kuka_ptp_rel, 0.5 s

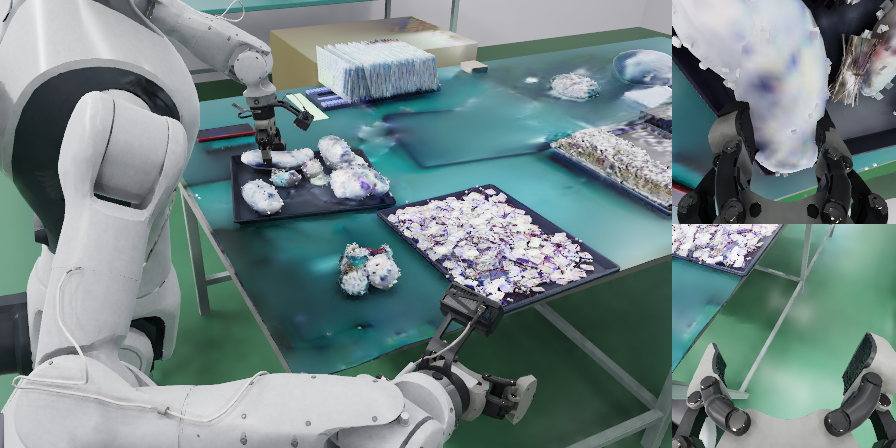R joints -111 -50 133 -95 -37 -52 27, 383 -495 124, 85 39 -34, 42 -91 0, 121. L joints -26 -18 47 -93 -2 -14 -51, 382 414 37, 8 -12 -99, -52 -85 6, 53. Camera -28 -928 690, 35 78 -52, 91 -40 0

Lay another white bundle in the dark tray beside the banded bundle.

L: PTP_REL {A1 1.17, A2 -1.05, A3 0.08, A4 1.07, A5 -0.31, A6 -0.26, A7 1.00}
L: GRIP(67.9)
